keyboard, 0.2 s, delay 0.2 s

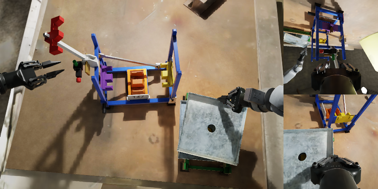R 301 1003 323, -44 85 30, 24 -21 95, 2. L -273 812 373, 85 31 44, -45 -4 89, 30. Camera 1149, 0 95 32, 100 0 0

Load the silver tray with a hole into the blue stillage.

R> a2 r33 s12 i7 l2 x2
